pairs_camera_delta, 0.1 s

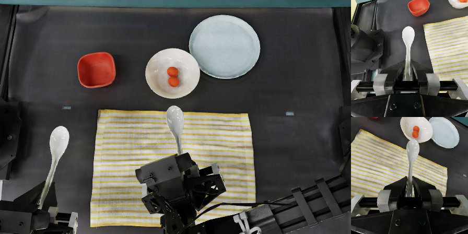R 14 95 609, -2 -50 86, 93 -33 -17, 10. L -261 142 593, -3 -60 80, 98 15 15, 11. Camera 689, 0 -28 -96

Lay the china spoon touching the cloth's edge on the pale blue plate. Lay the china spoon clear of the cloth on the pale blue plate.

R: position x=+15 y=-19 z=-11 rotation rx=-4.0 ry=+1.9 rz=-7.8 grip=-10 | L: position x=+4 y=-25 z=-5 rotation rx=-4.9 ry=+1.0 rz=+10.6 grip=-11
